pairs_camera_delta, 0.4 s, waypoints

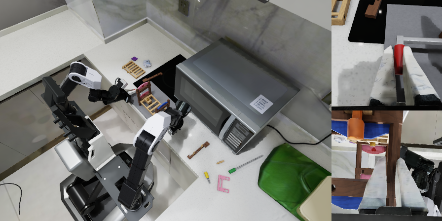R -45 22 1023, -52 -17 84, -74 57 -35, 15. L -200 -118 1181, 69 -33 64, 67 63 -40, 12. Camera 989, 0 -53 -85

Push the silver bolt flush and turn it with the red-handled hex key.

R: position x=+5 y=+0 z=-8 rotation rx=-0.1 ry=+0.1 rz=+0.2 grip=+12 | L: position x=-43 y=-33 z=+27 rotation rx=-4.0 ry=-8.0 rz=-5.8 grip=-12
